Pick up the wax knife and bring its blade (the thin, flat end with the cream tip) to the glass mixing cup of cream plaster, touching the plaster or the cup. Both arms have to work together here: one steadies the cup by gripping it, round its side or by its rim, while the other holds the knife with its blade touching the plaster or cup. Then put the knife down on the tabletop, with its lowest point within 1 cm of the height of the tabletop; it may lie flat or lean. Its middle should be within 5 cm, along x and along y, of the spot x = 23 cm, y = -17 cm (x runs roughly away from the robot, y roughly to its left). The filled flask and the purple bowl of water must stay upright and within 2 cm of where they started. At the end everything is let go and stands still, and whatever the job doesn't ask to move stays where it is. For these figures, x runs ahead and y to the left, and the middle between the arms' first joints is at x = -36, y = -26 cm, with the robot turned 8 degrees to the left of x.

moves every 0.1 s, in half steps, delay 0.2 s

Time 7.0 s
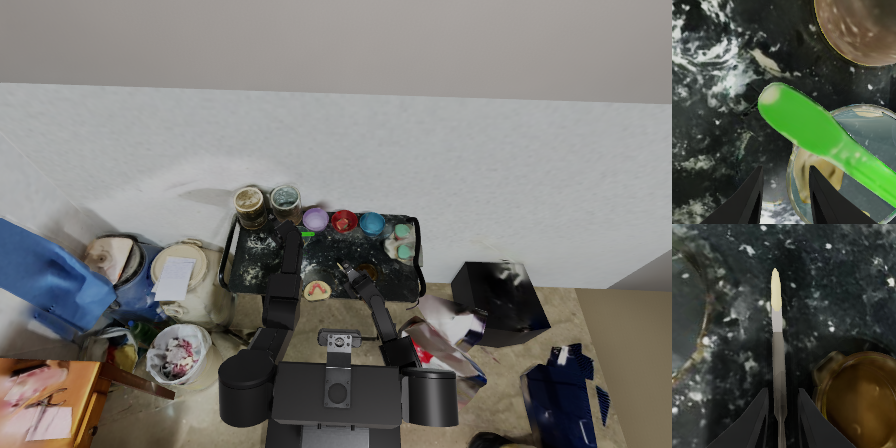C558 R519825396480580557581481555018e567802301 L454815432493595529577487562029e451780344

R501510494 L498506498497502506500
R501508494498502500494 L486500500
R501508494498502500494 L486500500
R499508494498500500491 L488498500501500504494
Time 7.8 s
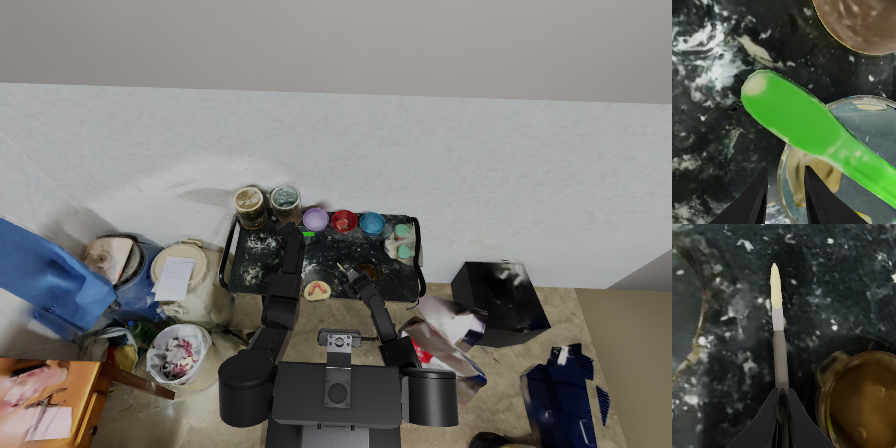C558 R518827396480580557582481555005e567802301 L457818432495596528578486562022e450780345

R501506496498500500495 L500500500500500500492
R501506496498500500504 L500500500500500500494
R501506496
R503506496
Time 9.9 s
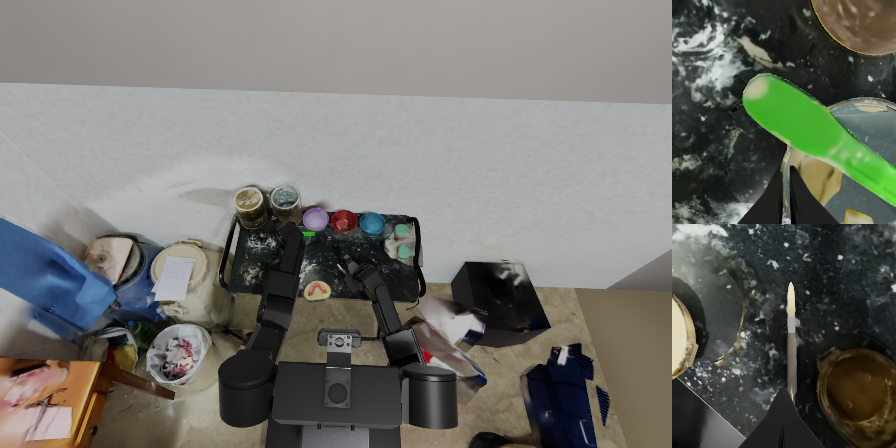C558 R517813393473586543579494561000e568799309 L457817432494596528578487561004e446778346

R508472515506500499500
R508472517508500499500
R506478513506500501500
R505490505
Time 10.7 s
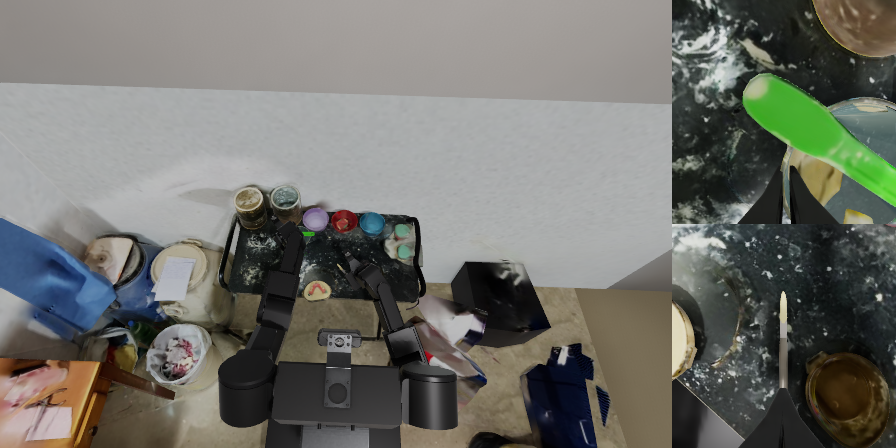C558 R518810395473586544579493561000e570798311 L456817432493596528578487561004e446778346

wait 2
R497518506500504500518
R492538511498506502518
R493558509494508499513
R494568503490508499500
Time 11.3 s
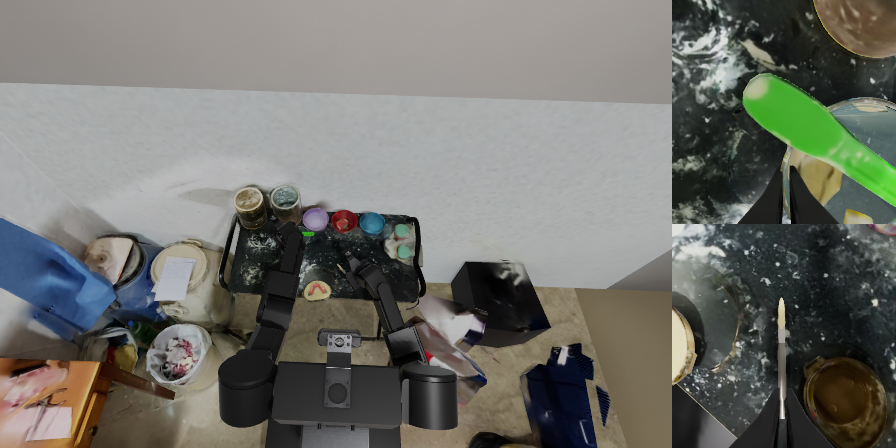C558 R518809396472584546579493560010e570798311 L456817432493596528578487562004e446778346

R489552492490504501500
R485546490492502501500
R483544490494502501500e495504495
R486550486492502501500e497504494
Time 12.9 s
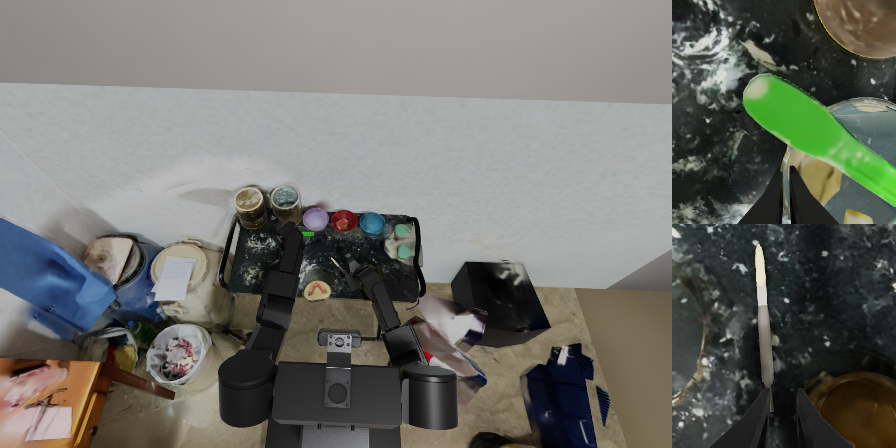C558 R518823400475585547583495555016e570798311 L456817432493596528578487562004e446778346

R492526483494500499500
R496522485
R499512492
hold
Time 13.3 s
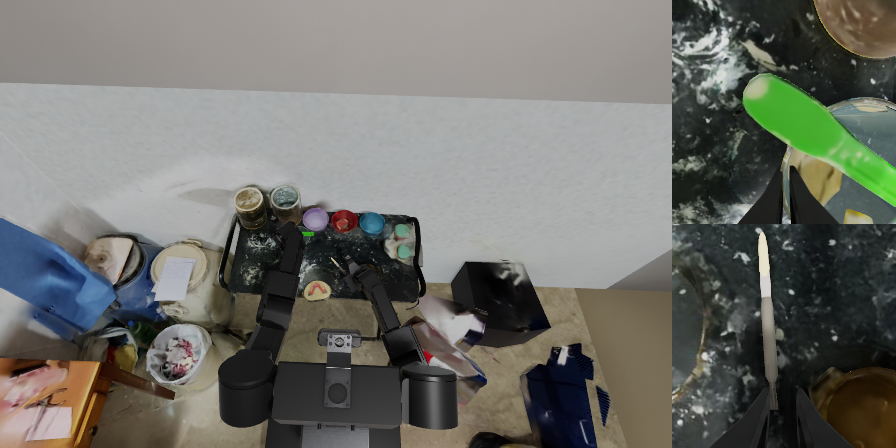C558 R518826398475586545583495555016e570798310 L456817432493596528578487562004e446778346

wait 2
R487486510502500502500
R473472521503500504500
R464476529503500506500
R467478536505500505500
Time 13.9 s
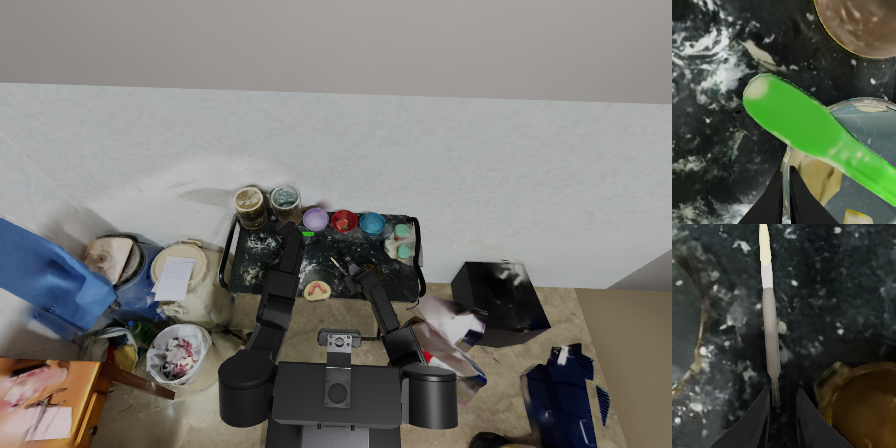C558 R517827398475586544583496555016e569798310 L456817432493596528578487562004e446778346

R480486532506500503500
R485492520
R488498517502500502500
R487496519
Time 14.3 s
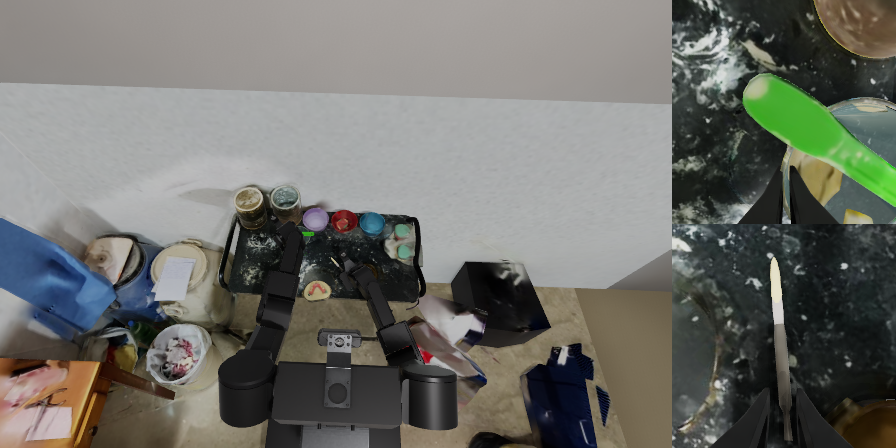C558 R513825401473585546584497555016e566798313 L456817432493596528578487562004e446778346

R487498519504500503500
R490494515e506492517
R490496511e506492515
R494496511
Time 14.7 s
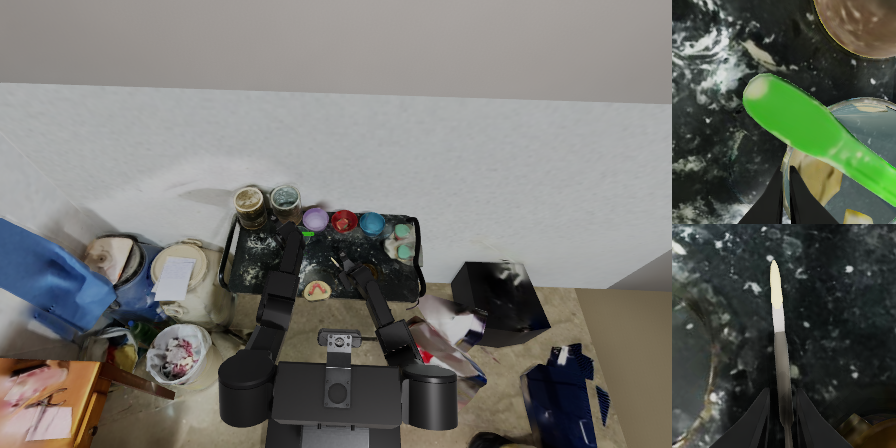C558 R512828403473584546584497554016e565797313 L456817432493596528578487562004e446778346

R502494512
R502492512
R502490512
R503490510
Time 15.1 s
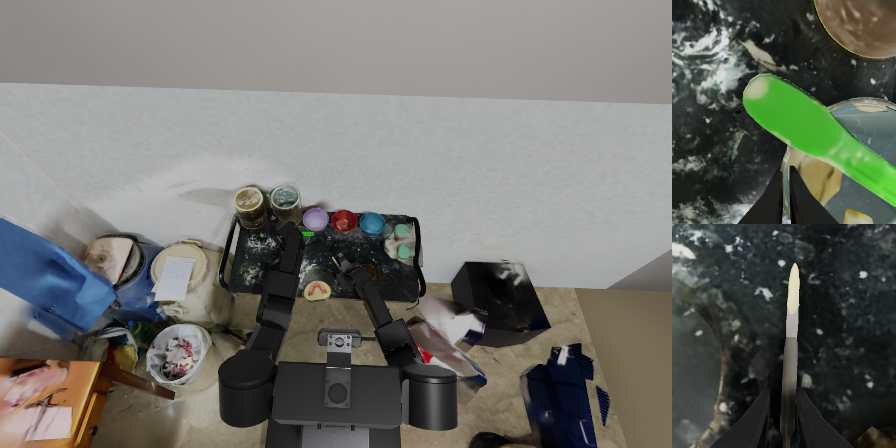C558 R509828403472584546583497555017e565797314 L456817432493596528578487562004e446778346

R505490511
R503490510
R503490510
R501494506
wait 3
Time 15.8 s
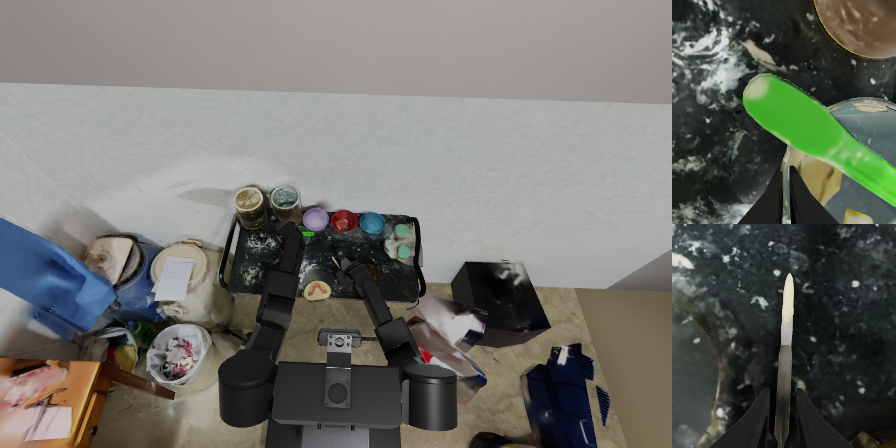C558 R510827404472584547583497555017e565796315 L456817432493596528578487562004e446778346

R502504500
R502506500
R502506498
R502504498
R502502498500500500494
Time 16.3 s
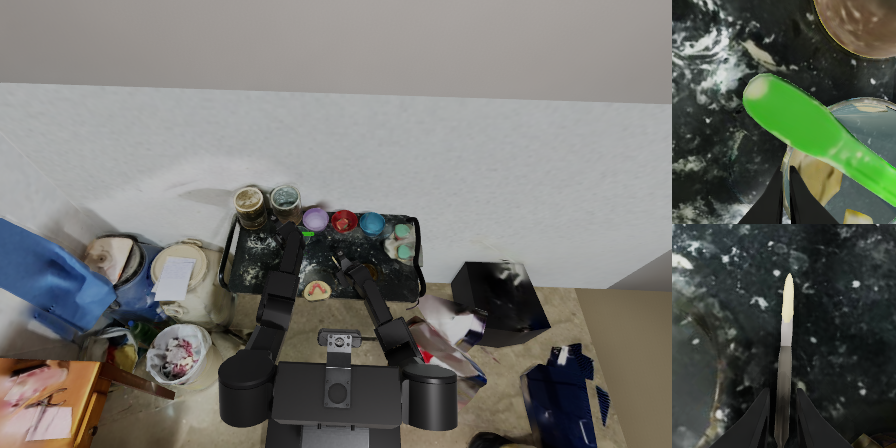C558 R509827404471583547583497555017e565796315 L456817432493596528578487562004e446778346

R502502498500500500494
R502504498500500500491
R502504498500500500493
R502504498498502500495
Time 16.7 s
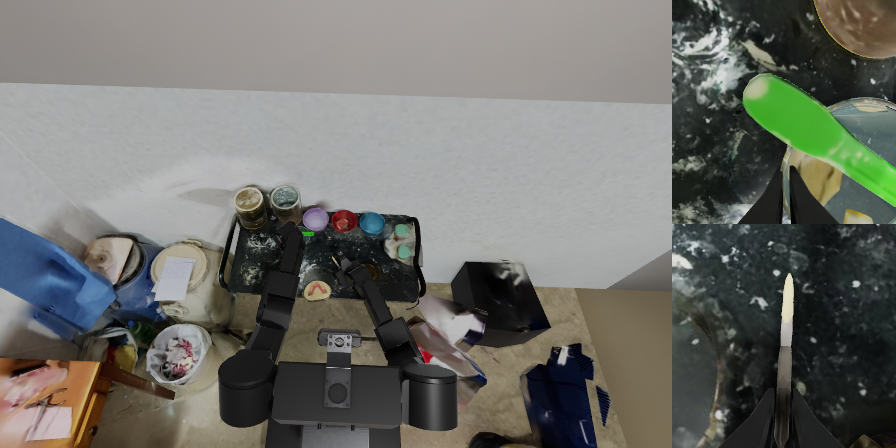C558 R509827404471583547583497555010e565796315 L456817432493596528578487562004e446778346

R502504498498502500495
R500502498500500500495
R500476498500500500504
R502446498
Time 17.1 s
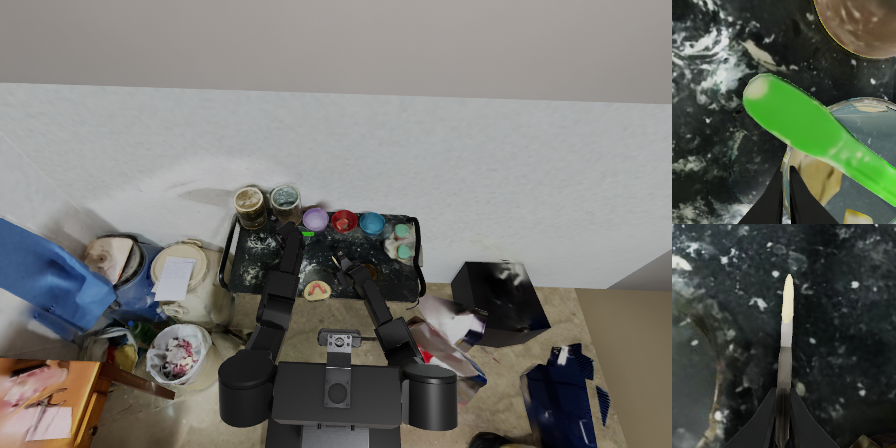C558 R509827405471583547584497555008e565796316 L456817432493596528578487562004e446778346

R498404502492488503500
R495366509485478506500
R506388531499488504500
R506436531510498503500e514480530
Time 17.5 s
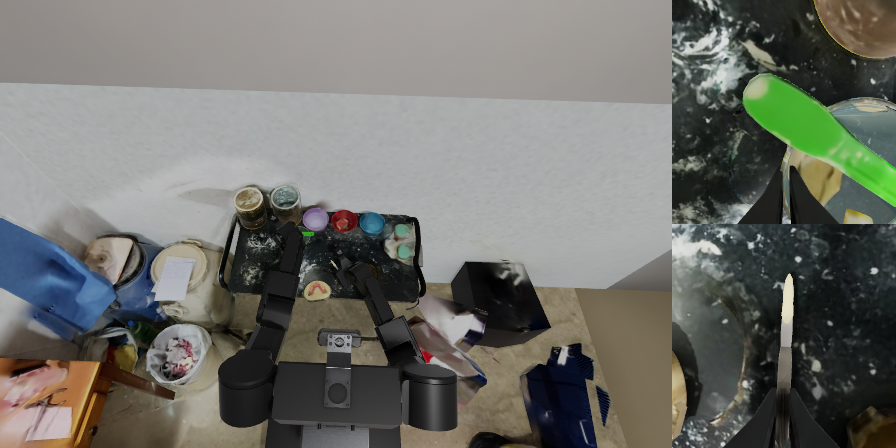C558 R509821400469589534580505560008e566795317 L456817432493596528578487562004e446778346

R502492500e512496504
R503504494
hold
R496498497
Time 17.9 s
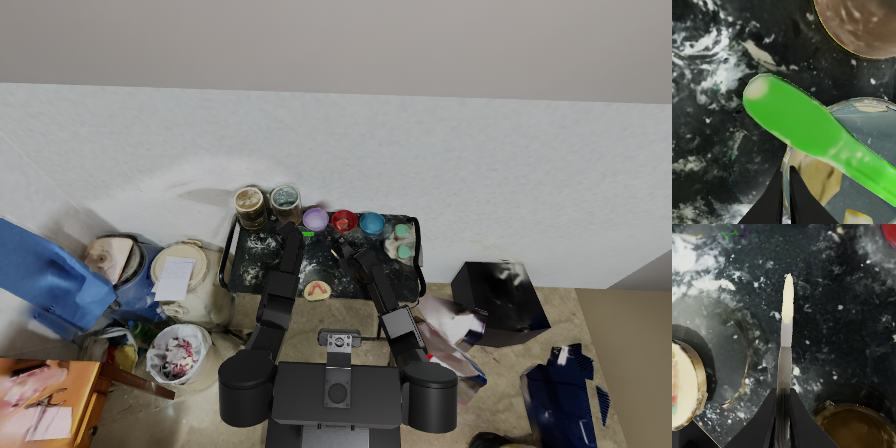C558 R510809404466587535578505563008e567791324 L456817432493596528578487562004e446778346

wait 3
R472496512494496501490
R448492529487490504492
R443488537487490504493
R433472546489488505493e473442579
R430478539485486506493e477432584
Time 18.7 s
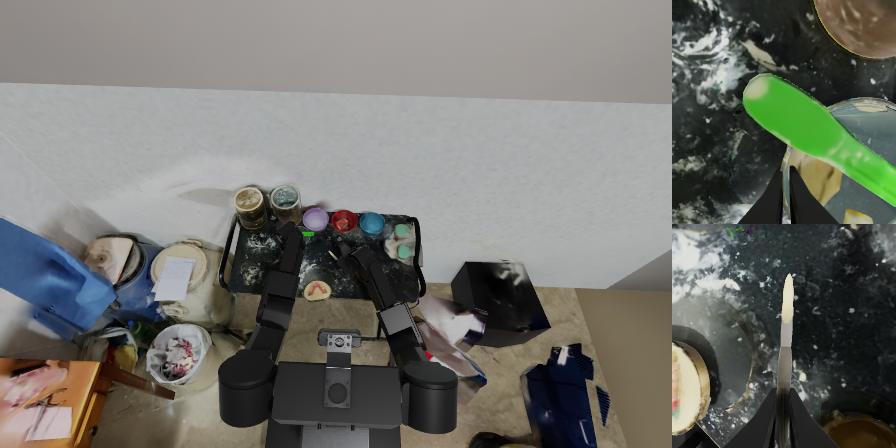C558 R507810406465589529576509565008e566789328 L456817432493596528578487562004e446778346

R452488542488490498493
R448486540486492502493
R439490530483490504493
R443488533486490502493e465426564
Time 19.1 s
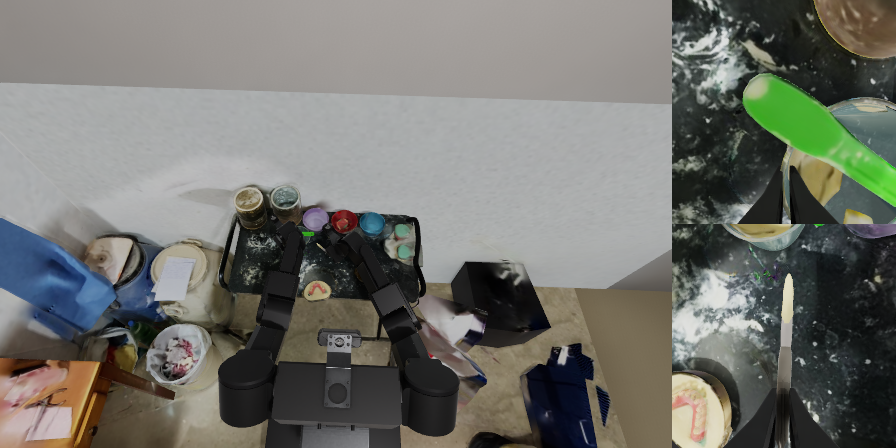C558 R496807413460590519570516569008e561778341 L456817432493596528578487562004e446778346

R460486525492494501493e483436550
R491508521499498494493
R492522511
R494524503
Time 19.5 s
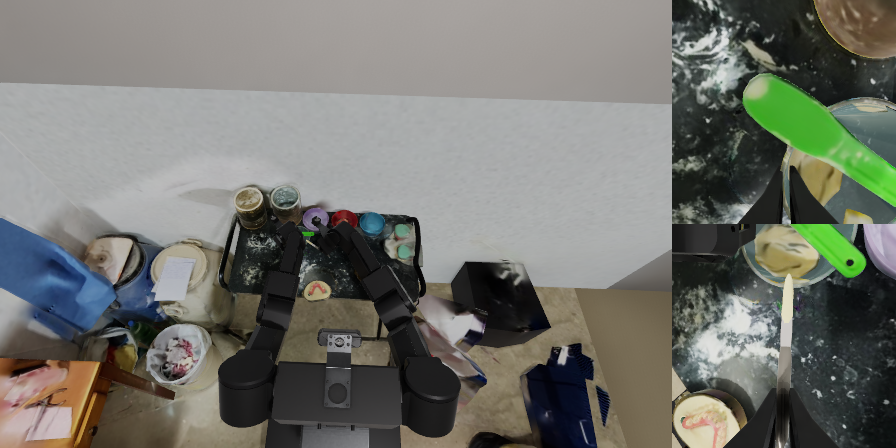C558 R488805419457590511566522572008e556768350 L456817432493596528578487562004e446778346

R490516503e496478516
R485508504e496474518
R500506512501498494493
R502502514
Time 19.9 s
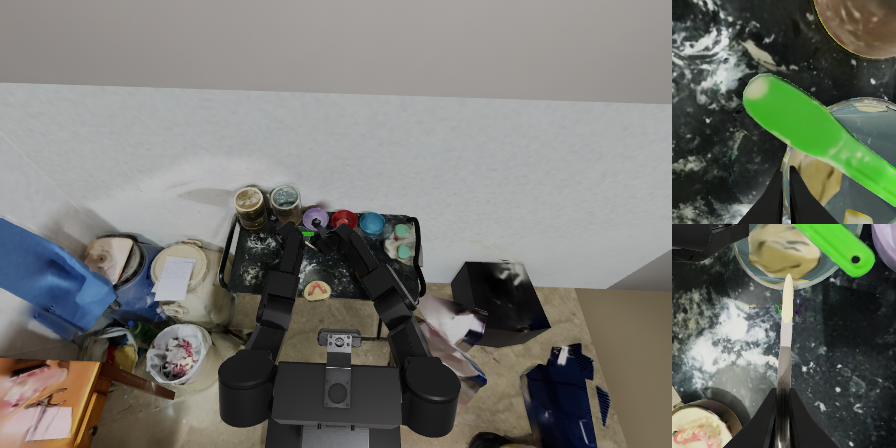C558 R486810418456589509565525572008e556767351 L456817432493596528578487562004e446778346

R501506510
R501512506
R501510506
R499504504
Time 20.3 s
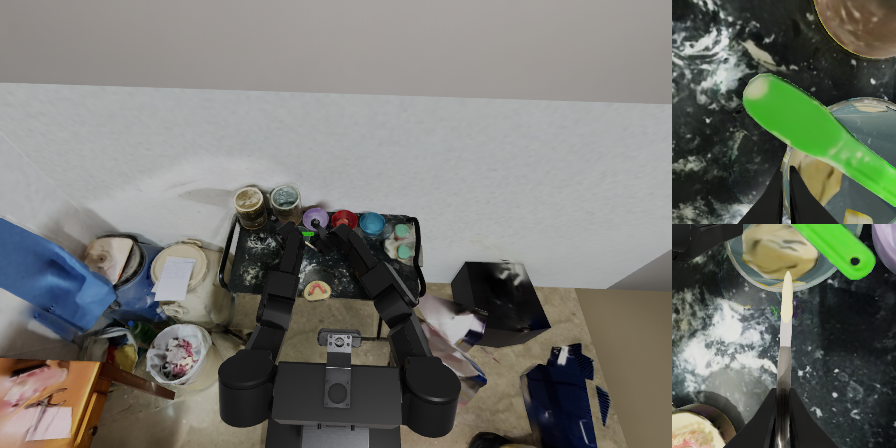C558 R486812419457590510565524572008e556765353 L456817432493596528578487562004e446778346

R497498504e499484510
R496496503e499484510
R501496506
R501492508
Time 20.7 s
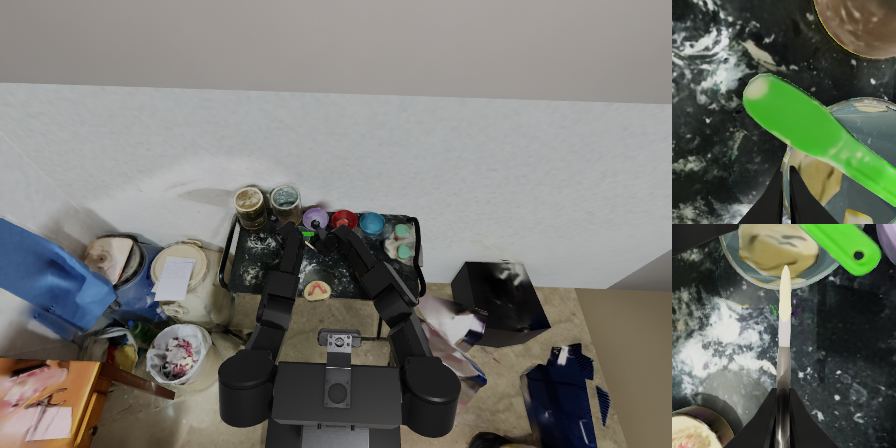C558 R486813419457590509565524572007e555764353 L456817432493596528578487562004e446778346

R503494508
R501494506
R499496504
hold
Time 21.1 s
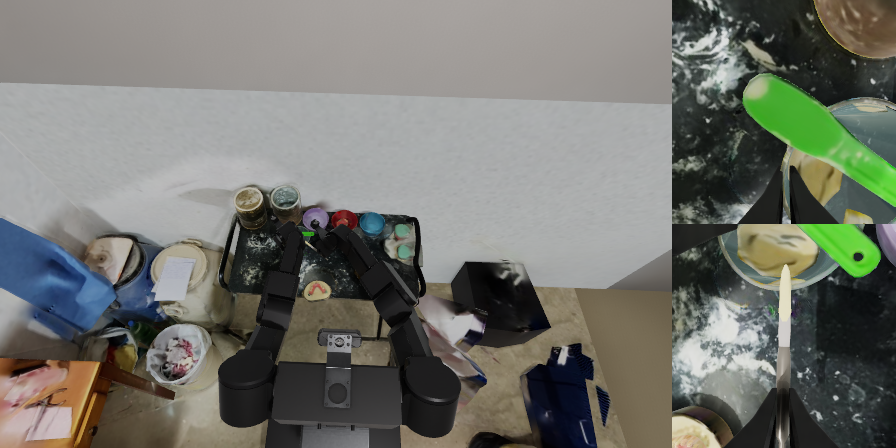C558 R486813419458590509566524571007e555763354 L456817432493596528578487562004e446778346

hold
hold
R509472493506508497493
R518446484513518496493
R528460486520514499493 L500500500500500500527
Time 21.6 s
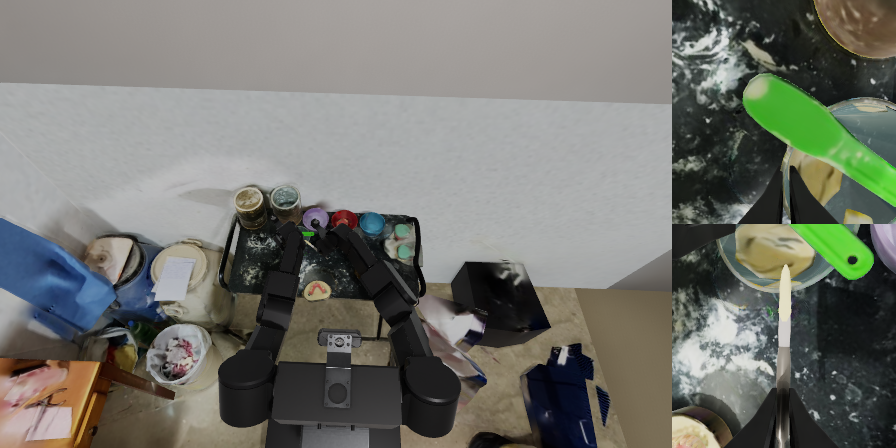C558 R487812420459591510568523570007e556763353 L456817432493596528578487562004e446778346

R552510491516516498493 L498500500500500500527
R545528496506512499493 L500500500500500500518
R543540494506512499493e537520479
R540542501512516498493e531522476 Le487494504
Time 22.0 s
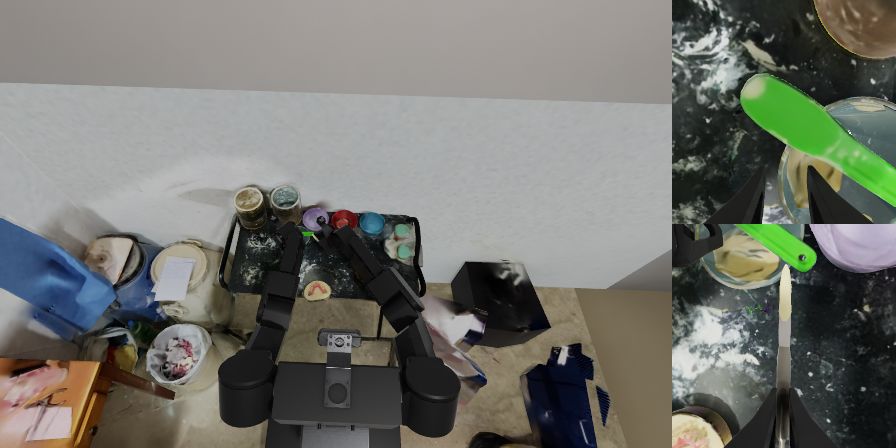C558 R493807420464590524577514563007e562768350 L456817432493596528578487562028e446778346

R536540491507508495493 Le485494504
R534558486505512495493 L486480502
R533560494511518495493 L486464500
R522550487504510497493 L493466505
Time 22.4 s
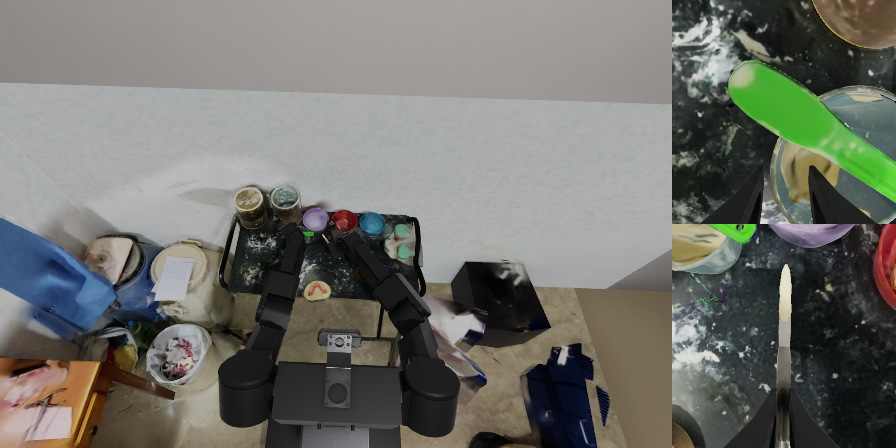C558 R501813422469589534583508555007e567771346 L457818431494596527578488561029e445778346

R520548483503510496493 L495456505515508506500
R517540492511518495493 L494448499523516511500
R512542487506514497493 L479446489528518516500
R495542477500504498493 L471470472524518515500
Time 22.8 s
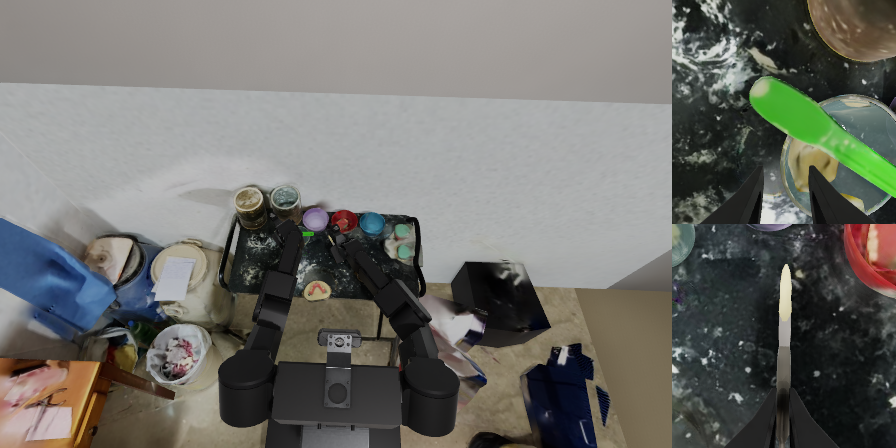C558 R506820424476587544589502546007e568775343 L455810432491594532580487559029e442778346

R496528485 L485490476513512508500e454518470
R499524490 L500496488506504501500e471502490
R498524488 L510498497
R498522486 L512498500
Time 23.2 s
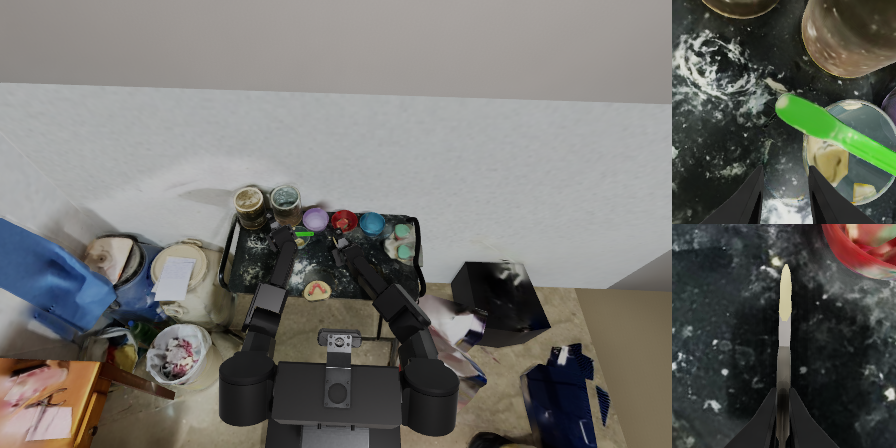C558 R508824424480586548591499541007e568777341 L450805429486588545586488550029e435782340

R494516485496498501519 L510500499
R494514485498498502519 L508502497
R496494487498500500515 L504500499
R496472487
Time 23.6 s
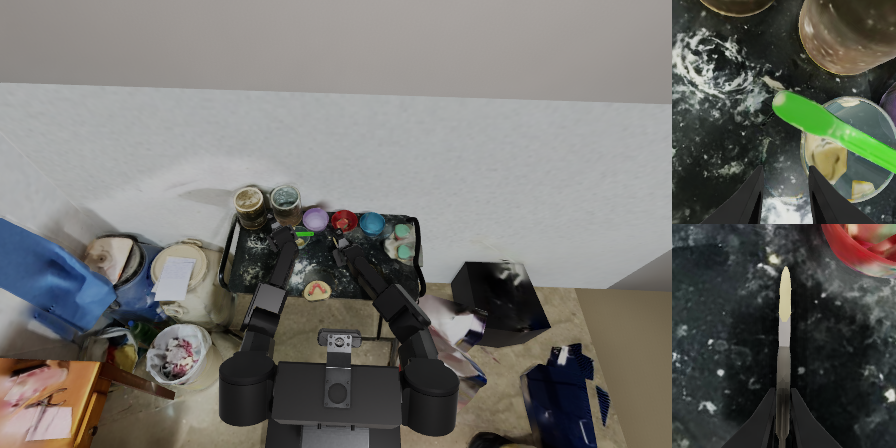C558 R508825424480586547591499541016e568777341 L451805429487588545586488549029e434782340

R494452487
R493446489504496503500
R501454492 Le485492504
R511464495 Le485490506
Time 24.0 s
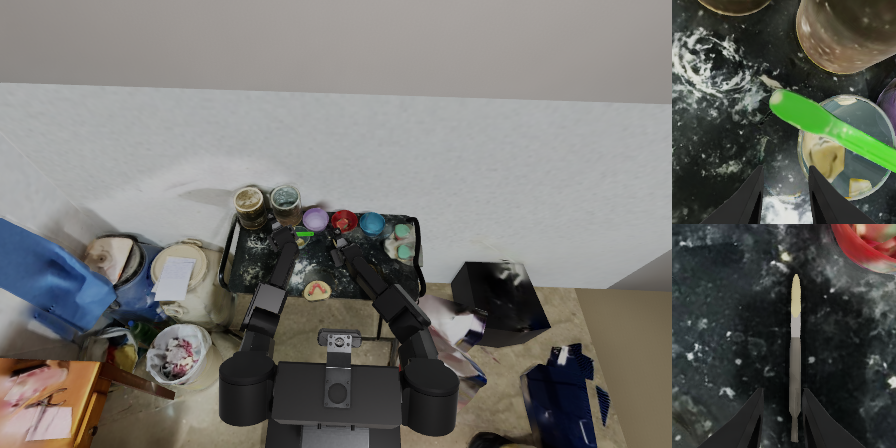C558 R506820421480587545591500542024e568777341 L451805429487588545586487549029e433782340

R510470497 L494494503
R506472499 L499492504
R508474501 L504494503
R510474501 L504496503
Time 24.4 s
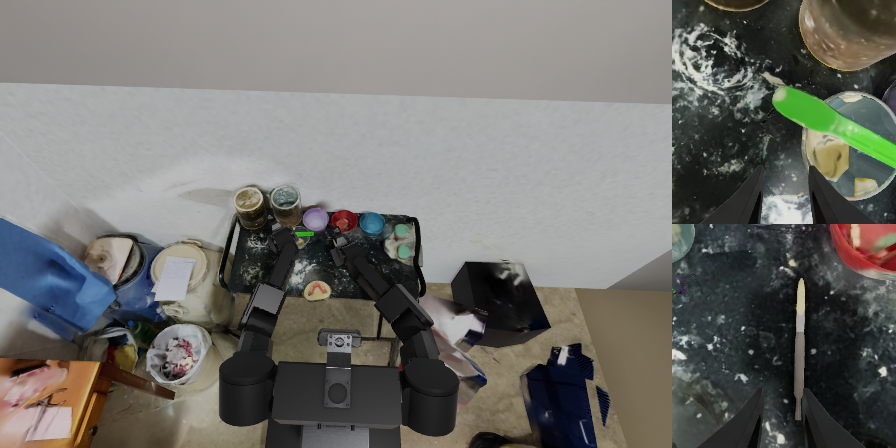C558 R506816419479587544591500543024e570777341 L451806428487589545586488549029e432781340

R512474502 L504496503
R510472503
R510476503 Le485490506
R507480505 Le485492504
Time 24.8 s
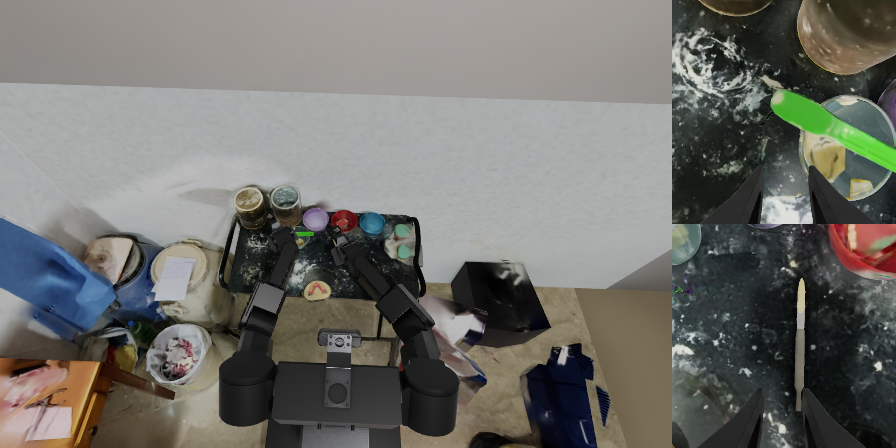C558 R506813418479587544590500543024e570777341 L451805429487588545586487549029e432781340

R509484507 L490498501
R509488507
R509488507
R507488505
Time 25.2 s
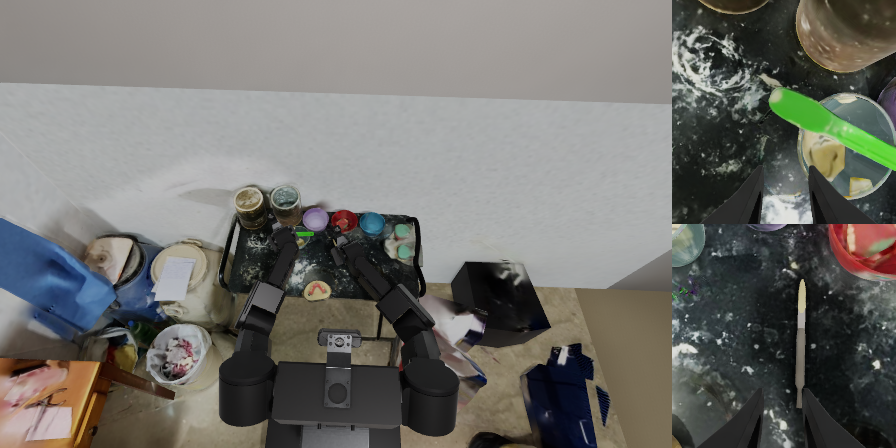C558 R506812418479587545590500543024e571777341 L451805429487588545586487549029e430780341

R503492504
R502496502
hold
hold
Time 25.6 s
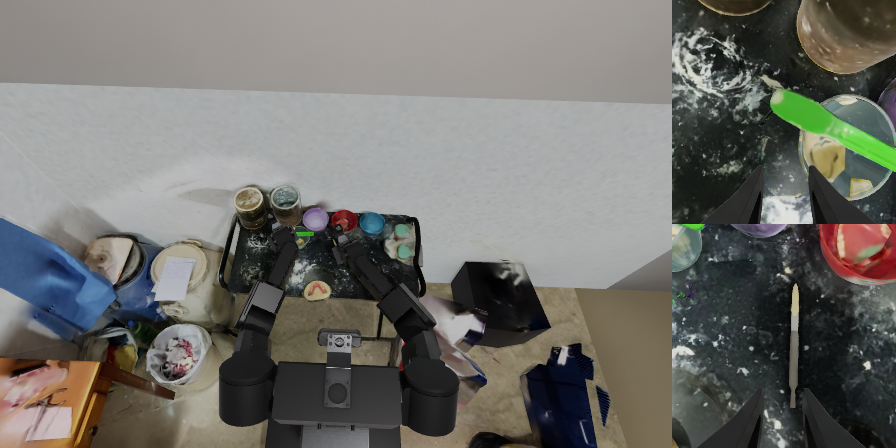C558 R508810419479586546591500542024e572777341 L451805429487588545586487549029e430780341

hold
hold
hold
hold
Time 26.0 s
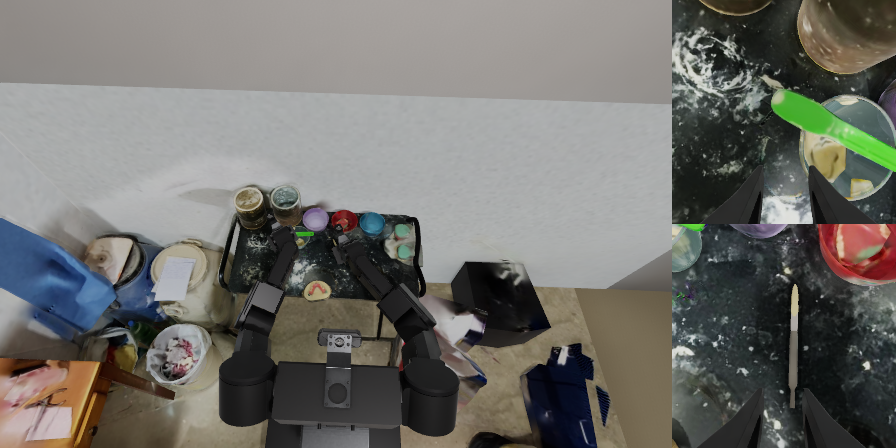C558 R508810419479586546591499542024e572777341 L451805429487588545586487549029e430780341

hold
hold
hold
hold
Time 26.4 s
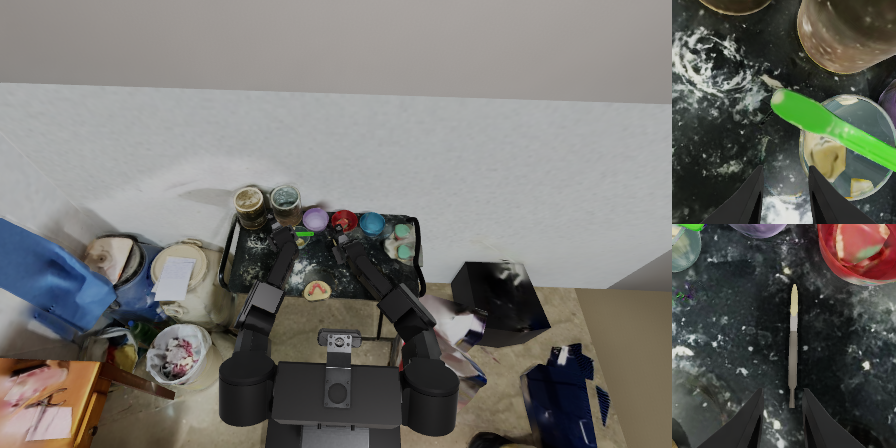C558 R508810419479586546591499542024e572777341 L451805429487588545586487549029e430780341

hold
hold
hold
hold
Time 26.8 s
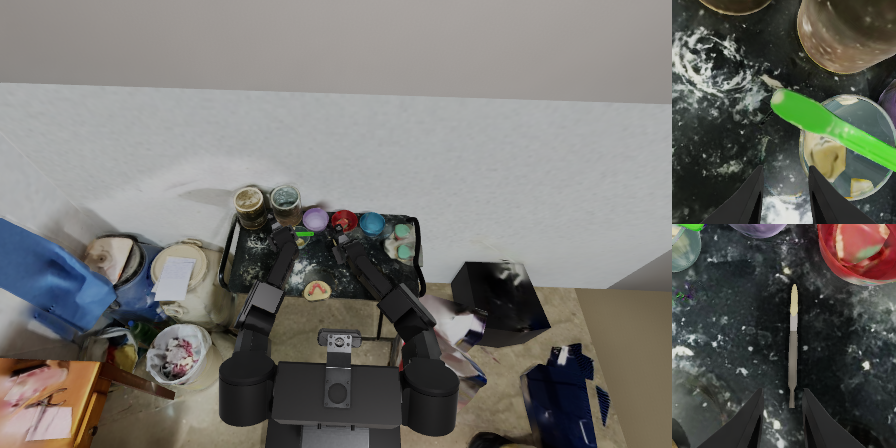C558 R508810419479586546591499542024e572777341 L451805429487588545586487549029e430780341

done
